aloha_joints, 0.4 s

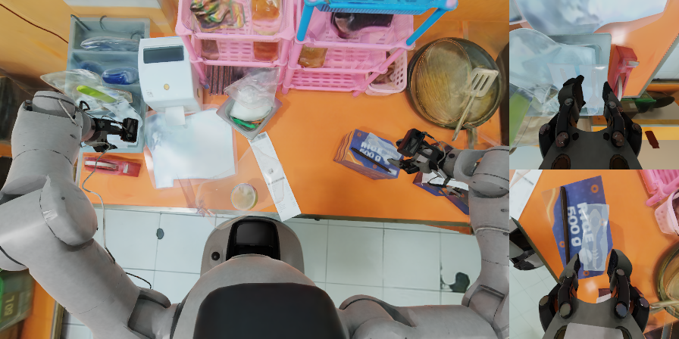R joints 18 -4 -8 -88 2 -57 59, 424 -414 180, 29 50 -82, 87 -50 0, 52. L joints 133 74 -66 -75 38 -40 39, 438 479 137, 0 0 -100, -100 0 0, 31. Camera 285 13 931, 10 0 -100, 4 -100 0
[2.319, 1.285, -1.145, -1.303, 0.661, -0.698, 0.689, 0.26, 0.317, -0.076, -0.132, -1.535, 0.035, -0.988, 1.027, 0.43]

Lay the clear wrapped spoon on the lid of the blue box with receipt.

[2.128, 1.315, -1.124, -1.418, 0.729, -0.688, 0.767, 0.21, 0.411, -0.134, -0.091, -1.498, 0.384, -0.890, 1.359, 0.49]
